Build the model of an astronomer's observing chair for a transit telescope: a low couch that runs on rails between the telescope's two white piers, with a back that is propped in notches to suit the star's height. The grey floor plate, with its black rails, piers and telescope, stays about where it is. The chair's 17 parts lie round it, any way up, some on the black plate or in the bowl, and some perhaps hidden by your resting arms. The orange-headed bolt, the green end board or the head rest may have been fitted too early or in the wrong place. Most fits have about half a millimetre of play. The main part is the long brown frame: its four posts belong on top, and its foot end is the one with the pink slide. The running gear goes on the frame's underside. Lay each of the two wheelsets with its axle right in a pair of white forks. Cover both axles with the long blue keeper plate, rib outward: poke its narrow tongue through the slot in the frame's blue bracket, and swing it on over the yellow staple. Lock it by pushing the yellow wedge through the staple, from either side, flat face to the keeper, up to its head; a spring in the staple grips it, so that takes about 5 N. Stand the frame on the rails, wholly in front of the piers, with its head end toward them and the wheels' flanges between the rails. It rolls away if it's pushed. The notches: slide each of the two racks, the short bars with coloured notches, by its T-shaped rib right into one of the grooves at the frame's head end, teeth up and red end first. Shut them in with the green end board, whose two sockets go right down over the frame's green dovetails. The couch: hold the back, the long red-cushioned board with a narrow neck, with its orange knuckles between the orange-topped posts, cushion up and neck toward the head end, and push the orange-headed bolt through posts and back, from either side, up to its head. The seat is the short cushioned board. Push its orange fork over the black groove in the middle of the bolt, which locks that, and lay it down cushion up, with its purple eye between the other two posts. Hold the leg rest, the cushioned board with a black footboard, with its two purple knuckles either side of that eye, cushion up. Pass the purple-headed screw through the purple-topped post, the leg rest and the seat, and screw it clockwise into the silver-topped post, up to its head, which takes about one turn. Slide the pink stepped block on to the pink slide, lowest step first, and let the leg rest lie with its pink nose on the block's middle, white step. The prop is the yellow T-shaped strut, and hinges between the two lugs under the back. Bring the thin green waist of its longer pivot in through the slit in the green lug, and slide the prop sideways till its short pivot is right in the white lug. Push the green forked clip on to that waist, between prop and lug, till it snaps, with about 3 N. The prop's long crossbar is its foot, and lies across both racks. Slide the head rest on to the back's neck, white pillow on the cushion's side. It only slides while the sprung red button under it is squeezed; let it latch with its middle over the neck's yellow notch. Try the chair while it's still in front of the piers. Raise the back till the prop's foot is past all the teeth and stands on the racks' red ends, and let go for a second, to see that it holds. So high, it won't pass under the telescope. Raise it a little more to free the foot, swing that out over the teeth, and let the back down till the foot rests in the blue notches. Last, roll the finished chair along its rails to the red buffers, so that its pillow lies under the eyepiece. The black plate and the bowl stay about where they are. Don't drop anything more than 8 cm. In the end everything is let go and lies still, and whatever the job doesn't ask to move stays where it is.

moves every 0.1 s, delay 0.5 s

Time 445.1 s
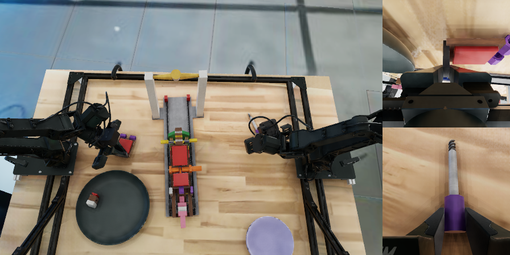C567 R573756355478575562594500534019 L446749331568569475521515597008

R499486500500499500490 L501484499501500501494
R499489500 L501488499
R498493499502498499490 L503491495
R496494499503497499490 L505491492500499501494
R495494499504496498490 L506491490500499502494
R496494499504497498490 L507489491501499502494
R496494499504497499490 L506490491501499502494
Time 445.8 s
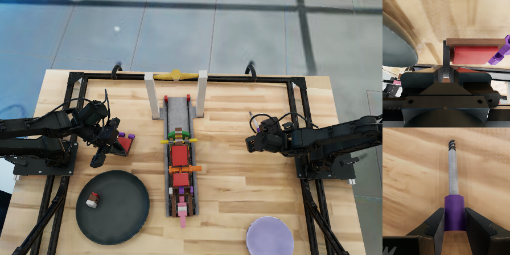C567 R573751354478575562594499534019 L446743331566571475520516597008

R496494499503497499490 L506490490501499502494
R495494499503497498490 L506490490501498502494
R496494499503497498490 L506491492
R495493498503497499490 L506492492500499501494
R494494496503497499490 L508493491
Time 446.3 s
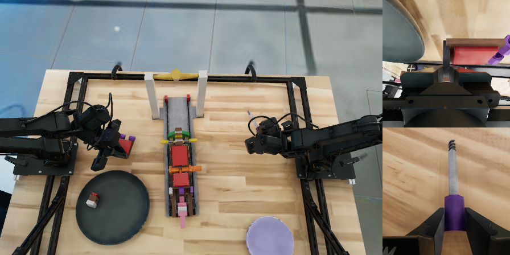C567 R571749354477572565592494539019 L448739326564573477518515597008

R492492496504496499490 L509492490500500501494
R492492497504497499490 L508492489501499501494
R493493497503497498490 L509491490
R492493496503496498490 L508493490501499501494
R492492496504496499490 L508493490
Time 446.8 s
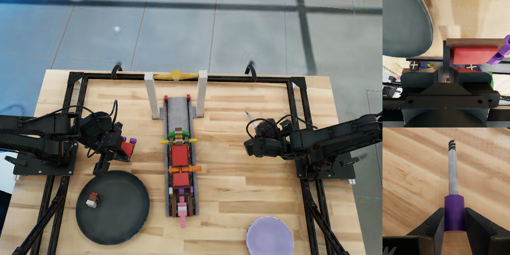C567 R569746353475570567589489544019 L451735322562576479516514598008

R493493497504497499490 L508492490500499501494
R492493496503497499490 L508493491
R491493494503497498490 L509493490
R491492494503497498490 L510493490501499500494
R491492494503497499490 L510493490
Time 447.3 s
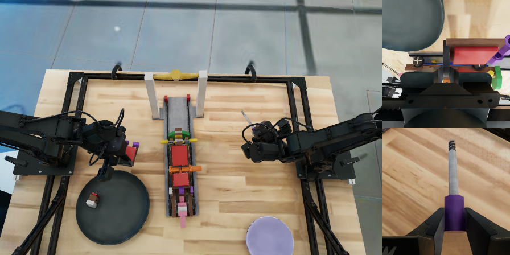C567 R566743351473567569585483549019 L455732317561577480515513598008

R491492494503497499490 L510492490
R490492494504496499490 L509493490500499501494
R491492494504496498490 L509493489
R493494495503497498490 L508494490
R491493494503497499490 L509495491501499500494
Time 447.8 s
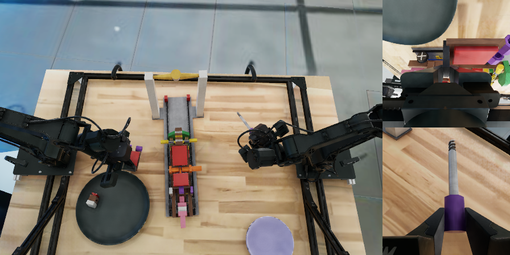C567 R562740348471564571582478553019 L459729312560578483513512598008

R490493493503497499490 L510494491
R491493492503497499490 L510494490
R491493492503496499490 L510494490500499500494
R491493493504496498490 L510494490
R490493492504497498490 L510494489501499500494
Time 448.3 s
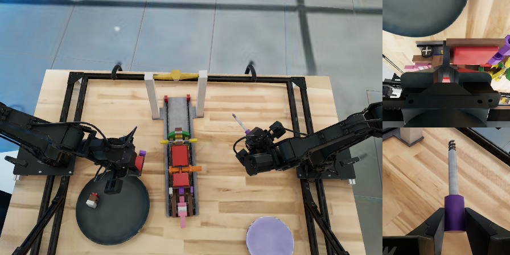C567 R558737346469561573578472556019 L463726307559579484512512599008

R491493492504497498490 L510495489
R492494493503497499490 L509495491
R492495493503497499490 L509495492500499500494
R491495492503497499490 L510496491
R491494491503496498490 L511495489501499499494
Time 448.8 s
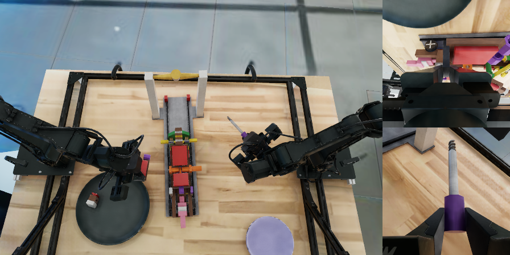C567 R553734342467557575573465559019 L468724302559580486510510599008

R492494491503496498490 L511494490
R492494491503496499490 L511494489501499500494
R491494491504497499490 L511495490
R491495492504497498490 L510496490500498500494
R493495493503497499490 L509496492
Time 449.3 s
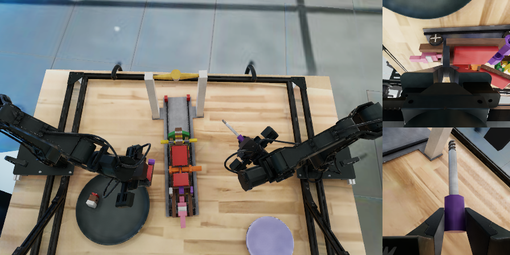C567 R549732338464555576569461561019 L473722297559580487509509599008

R494496493503497499490 L510496492
R493496491503497499490 L511496491501499499494
R492496490503496498490 L512497491
R493496491503496498490 L511497490
R493496491504497499490 L512497491500499499494
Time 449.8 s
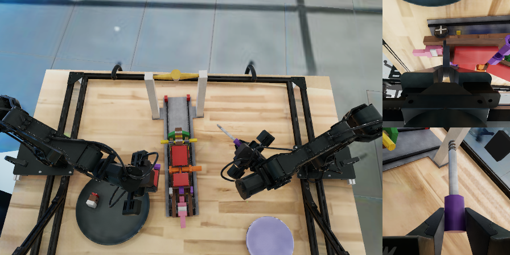C567 R546730334461552576563455563019 L478720293559580489507508599008

R493496490503497499490 L512496491
R493496491503497499490 L512496490501499499494
R494496492503497499490 L509497491
R495497492503497498490 L510498493501498499494
R495498491503496498490 L512499492
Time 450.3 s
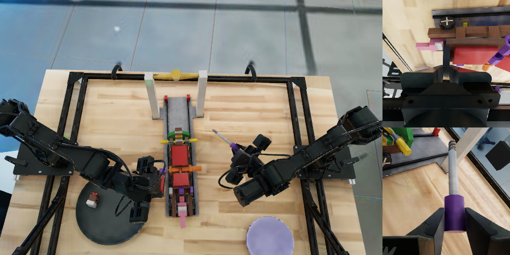C567 R542728330458549577557449564019 L483719288560579491505507600008

R495499490503496498490 L513498491500498499494
R495498490504496499490 L512499491500499499494
R494498490504497499490 L513499492500499498494
R495499491504497498490 L513500491500499498494
R495498491503496498490 L513499491501498498494
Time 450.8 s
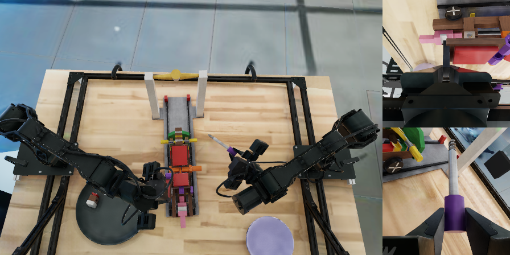C567 R540727325455546577552444564019 L488718284561579494503506600008

R496498492502497499490 L510499492
R496499491503496499490 L510502495500498498494
R496499490504496499490 L511505495499498496494
R497501488504496497490 L513507495500497495494
R496501488504496497490 L512507495500497496494
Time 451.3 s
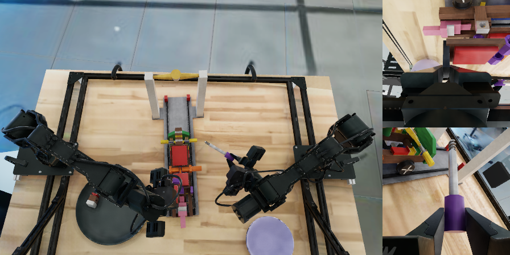C567 R538727321452543576546438564019 L495718279563577496501505600008

R496500489504495498490 L512507495500497496494
R496500488504495499490 L512507495500497495494
R497502487505495498490 L508503497500498497494
R498503485506494497490 L503501499
R498504486506494497490
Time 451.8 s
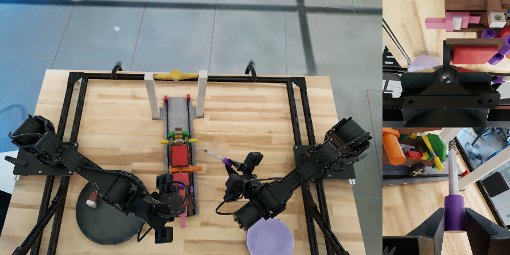C567 R536728316449541576539432563019 L500721277568574498497504600008

R498503486506494497490
R498502490504495498490
R499503492504495498490
R500504491505495497490
R500504490505495497490
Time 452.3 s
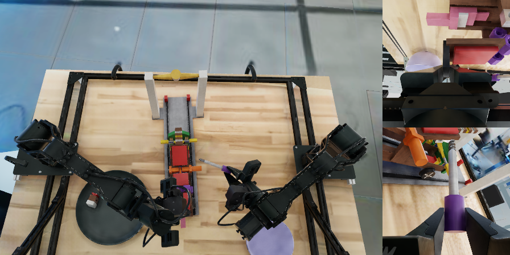C567 R535729309443536574529425559019 L503723276570571500495505600008

R500504491504495498490
R500503492504496498490
R500502493504496499490
R500502493503496499490
R499503494503496499490
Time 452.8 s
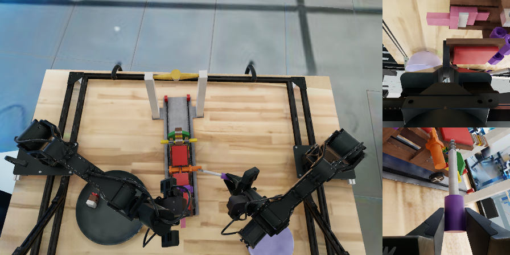C567 R535731305438534571520419555019 L503723276570571500495505600008

R499503495503497498490
R500502495503497498490
R500501495503497499490
R500502496503497499490
R500503496503496498490
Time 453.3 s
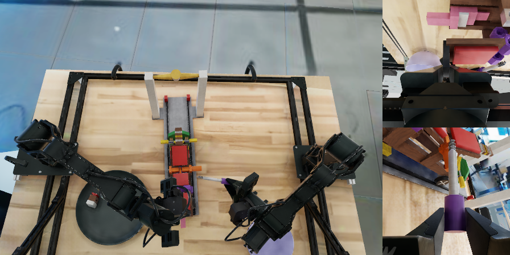C567 R535733302434531569513415551019 L503723276570571500495505600008

R500503497503496498490
R500501497502498499490
R500501497503497499490
R499502496505495498490
R498503496506494497490
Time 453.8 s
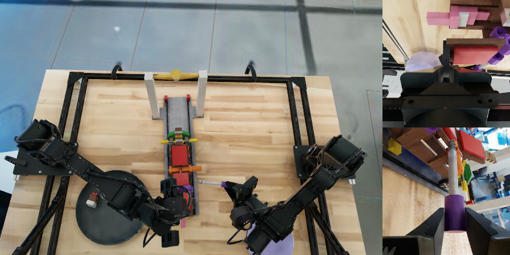C567 R535735300432530567508412547019 L503722276571571500495505600008

R498502497506494497490
R499501497504495498490
R499500498502497499490
hold
hold
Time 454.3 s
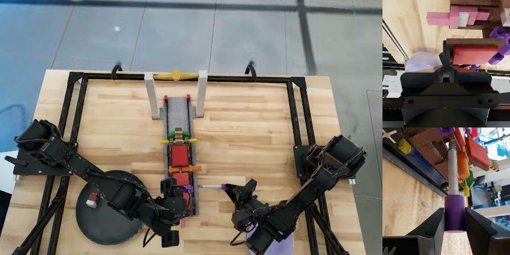C567 R535737298428528564500409541019 L503722276571571500495505600008

hold
hold
hold
hold
hold
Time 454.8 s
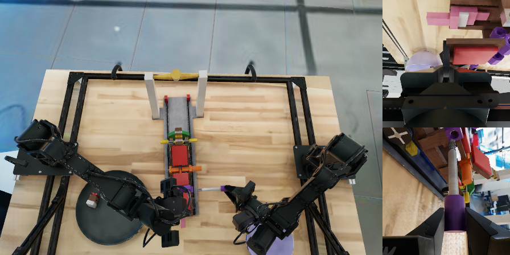C567 R534737297426527561496407537019 L503723276570571500495505600008

hold
L500502500
L499504500
L500505500
L500506500
L500504500500500499494
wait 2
L500502499
L500503499
L500503500
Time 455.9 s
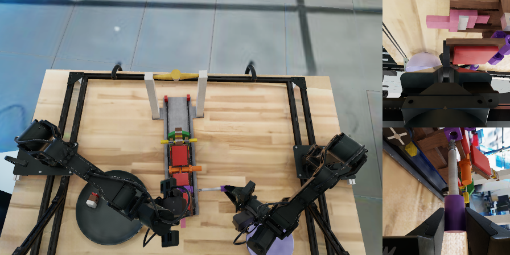C567 R534737297426527561497407537019 L503725276571571500495505600008

hold
hold
hold
L500501500
L501500500
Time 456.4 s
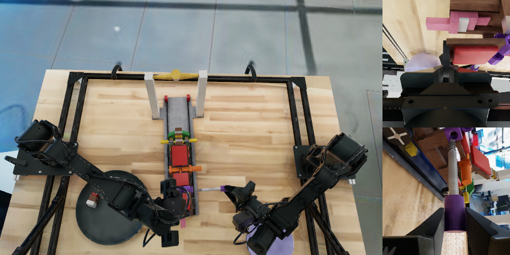C567 R534737297426527561497407537019 L503725276571570500495505600008

hold
L500503500
L500503499
L500503500
hold
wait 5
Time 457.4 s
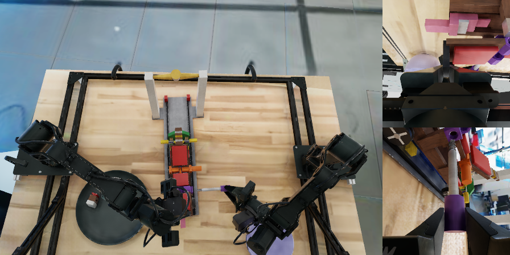C567 R534737297426527561497407537019 L503726276571570500494505600008

hold
L500502500
L500504499
L500504500
L500504500
L500504499
L501504500
L500504500
L500504499
L501503500
hold
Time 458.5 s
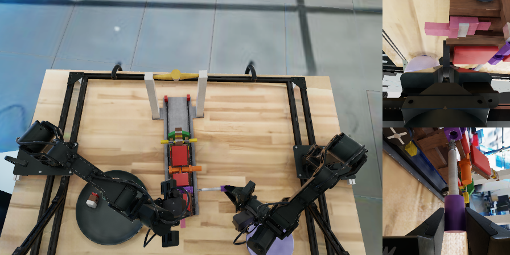C567 R534737297426527561497407537019 L503729276571570500495505600008

hold
hold
hold
hold
hold
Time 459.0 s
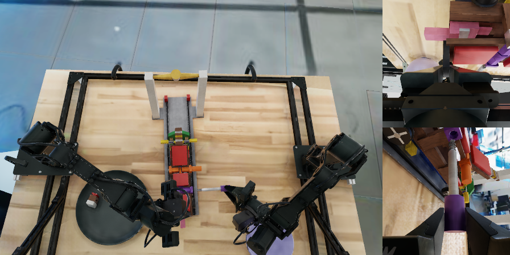C567 R534737297426527561497407537019 L503730276571570500495505600008

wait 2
R497500500500501500508
R492499500
R493499500
R497499500
hold
R497500499
R495500499
R493500499
R494500499
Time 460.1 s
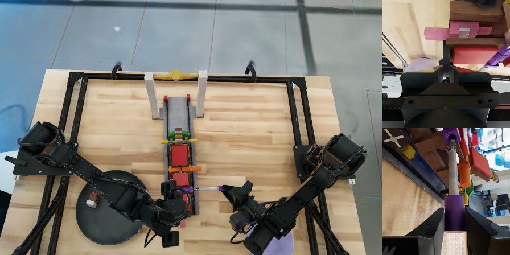C567 R532737297426527562497407537019 L503730276571570500495505600008

R495500500
R495500500
R495500500
R496500499
R498500500
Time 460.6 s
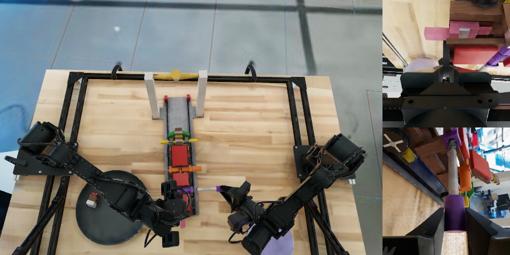C567 R530736297426527562497407537019 L503730276571570500495505600008

hold
hold
hold
hold
hold
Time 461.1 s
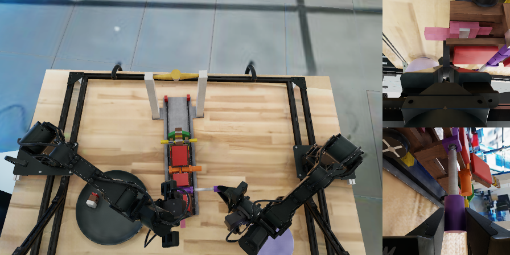C567 R528737297426527562497407538019 L503730276571570500495505600008

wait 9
R499500500
R499500500501500501500
R493500499
R489499499
R486499499
R487500499
R491499499
R493499499
R493500500
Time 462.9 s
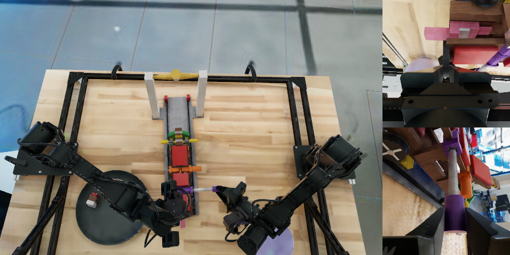C567 R526737297426526562498407537019 L503730276571570500495505600008

R493500499
R494499500
R495500499
R495500499
R494499500
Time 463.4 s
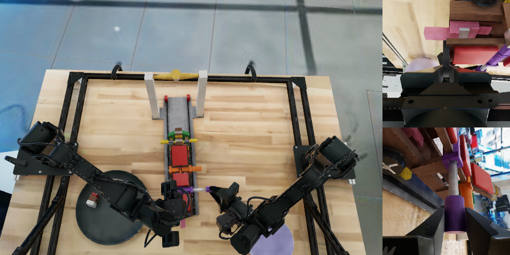C567 R521737297426526562498407537019 L503730276571570500495505600008

R495499499
R497500499
hold
hold
hold
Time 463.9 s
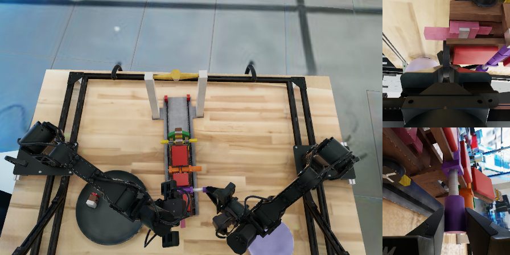C567 R519737296426527562497407537019 L503730276571570500495505600008

hold
R496500500
R494499500500499501500
R493499501
R494500500
R497500500
R496499500
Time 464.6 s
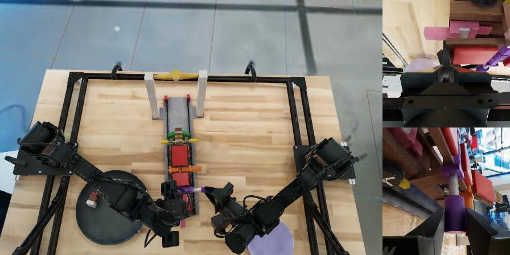C567 R518737296426526562498407537019 L503730276571570500495505600008

R496500500
R494499500499499500500
R496499500
R498500500
hold
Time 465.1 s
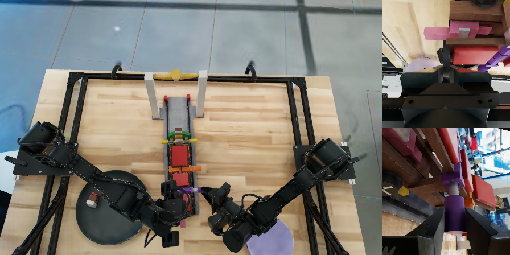C567 R515737296425526561498407537019 L503730276571570500495505600008

hold
hold
hold
hold
hold
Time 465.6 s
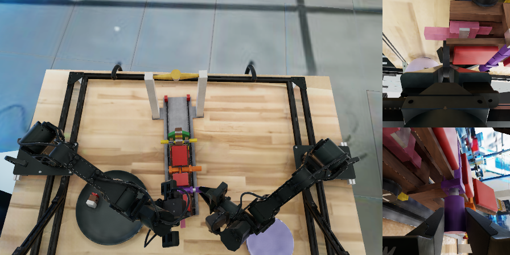C567 R513737296425527560497407537019 L503730276571570500495505600008

R499500500495500500490
R498500499490500499490
R498500500484500499490
R498500500481499499490
R499500500480499499490
R499500500480500499490
R499500500479500499490
R499500499479499499490
R499500499480499499490
R499500499480500499490
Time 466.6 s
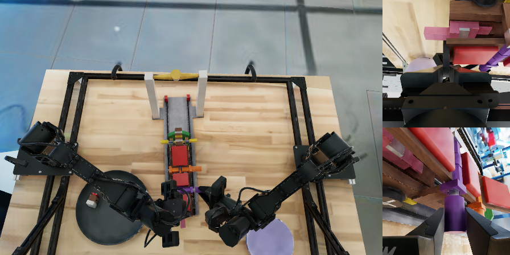C567 R513737296425542551496420560019 L503730276571570500495505600008

R500500500480500499490
R499499500480499499490
R500500500480499498490
R500501500480499498490
R499500499480500499490
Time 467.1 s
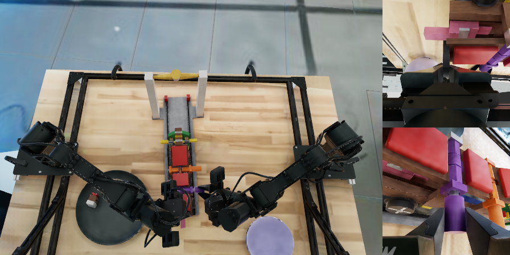C567 R513736296426559534495446584019 L503730276571570500495505600008

R500500500480500499490
R500500499479499499490
R500501499480499499490
R499500500480499499490
R499500500480499499490
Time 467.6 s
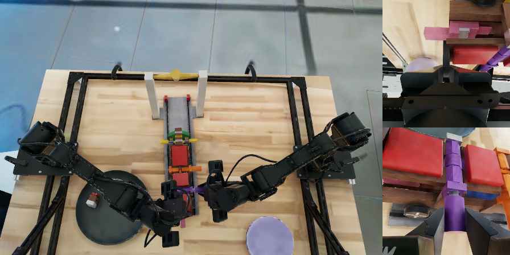C567 R512736295428568511494478597019 L503730276571570500495505600008

R500500500480499498490
R500500500480500498490
R500500500480500499490
R500500500480499499490
R500500500480499499490
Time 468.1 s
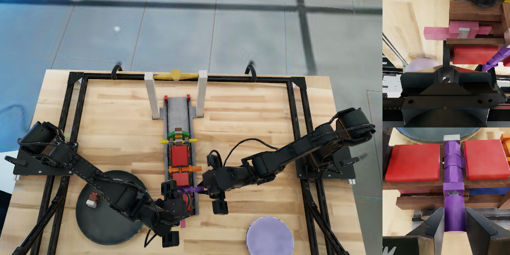C567 R512736295429569486494514599019 L503730276571570500495505600008

R500500500480499499490
R500500500480499498490
R499500500480500498490
R500500500480500499490
R500500500480499499490
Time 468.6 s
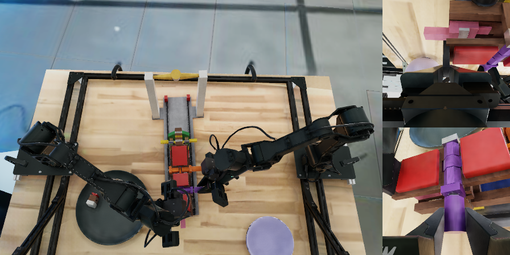C567 R512735295430561463495547588019 L503730276571570500495505600008

R500500500480499499490
R500500500480499499490
R500501500480499498490
R500500500480499498490
R500500500488500499490
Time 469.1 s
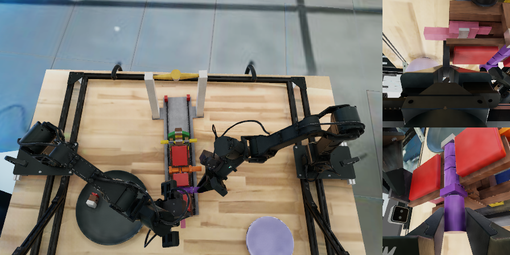C567 R512735295431546444496575566019 L503730276571570500495505600008

R500500500496500500490
hold
hold
hold
R500500501500500500514
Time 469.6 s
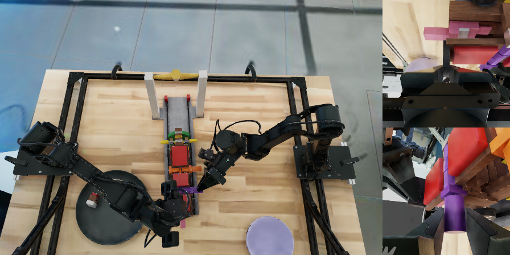C567 R512735295432527432499592539019 L503730276571570500495505600008

R500500500500500500513
R500500500500500500510
hold
hold
hold
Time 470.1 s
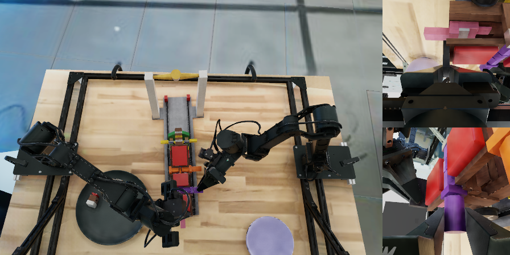C567 R512735295431527432498592539020 L503730276571570500495505600008

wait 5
R500500500508500501500
R499500500516501502500
R499500500520501502500
R500500499520501501500
R500501500520501501500
R499500500519500502500
R499500501519501501500
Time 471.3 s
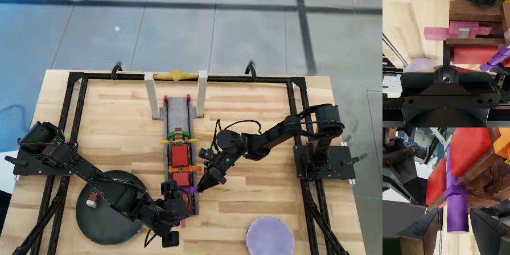C567 R512735295431534435497587549030 L503730276571570500495505600008

R500500500520501501500
R500501501520501501500
R500501500520500501500
R500499500520500502500
R500500500520501502500
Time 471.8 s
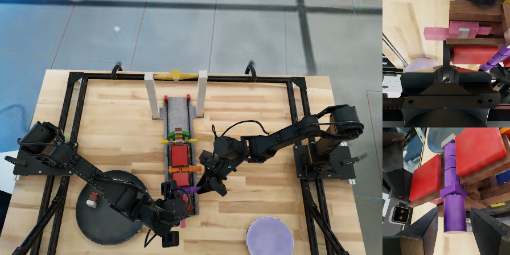C567 R512735295430552450495566575030 L503730276571570500495505600008

R500501501519501501500
R500500500520501501500
R500500500520501501500
R500500500520501501500
R500501501520501501500
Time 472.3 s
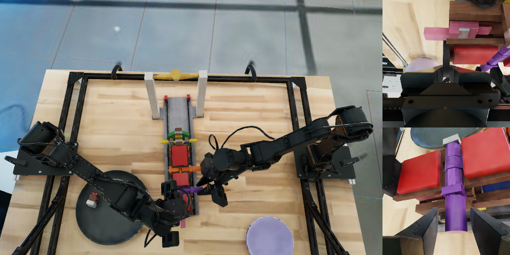C567 R512736295429565471494535593030 L503730276571570500495505600008

R501502501520500501500
R500500501520500501500
R499500501519501501500
R500501501520501501500
R500501501520501501500
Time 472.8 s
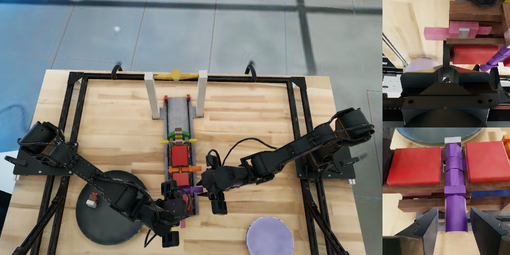C567 R512736295428569495495501600030 L503730276571570500495505600008

R500501501520501501500
R500500501520501502500
R501501501520501501500
R500500500520500501500
R500501501520500501500
